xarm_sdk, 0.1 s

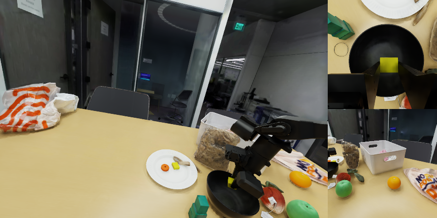R 319 217 98, 12 17 -98, 85 -53 1, 27. Camera 7 562 431, 93 -16 -32, -11 -98 19
arm.set_servo_cartesian([319.3, 217.1, 97.9, 179.4, -12.1, 58.2])
arm.set_gripper_position(265)

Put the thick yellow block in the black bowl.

arm.set_servo_cartesian([317.2, 214.3, 92.8, 179.6, -11.9, 58.0])
arm.set_gripper_position(0)
